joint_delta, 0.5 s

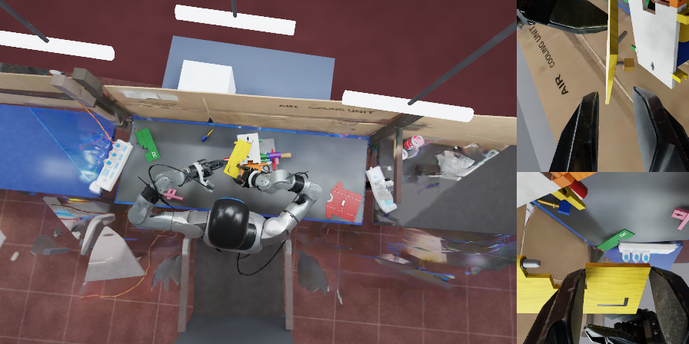R joints -74 -48 29 -33 -55 -73 35, 200 30 200, 21 71 -67, -96 27 -2, 40. L joints 37 97 51 -34 17 -34 -10, 231 86 229, 50 -78 -38, 16 51 -84, 20. Camera 55 -72 1270, 15 2 -99, 15 -99 0

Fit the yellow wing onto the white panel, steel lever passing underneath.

R500500500500500500500460 L489520502514500529507501
